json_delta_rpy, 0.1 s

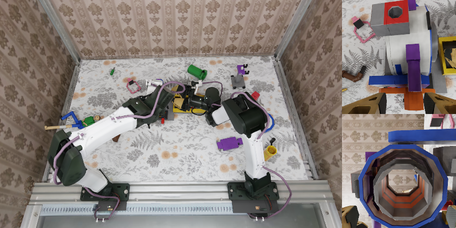R 405 11 117, 33 95 2, 0 2 -100, 78. L 325 96 192, 72 5 -69, -5 -99 -12, 35. Camera -158 1 948, 49 3 -87, 0 -100 -3

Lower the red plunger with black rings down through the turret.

{"right": {"grip": 0.86}, "left": {"position": {"x": 0.3, "y": 7.4, "z": 3.0}, "rotation": {"roll": 0.7, "pitch": 1.2, "yaw": -2.2}}}
